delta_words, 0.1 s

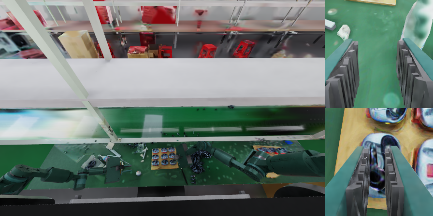R 103 952 245, -49 87 -9, -18 0 98, 11. L -241 935 189, 82 55 19, 23 -1 -97, 25. Base. Camera 1007, 1 76 64, 100 -1 0

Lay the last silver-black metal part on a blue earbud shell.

R left 2 down 6 tipaway 0 close 4 L right 0 tipaway 0 close 1 B500500500
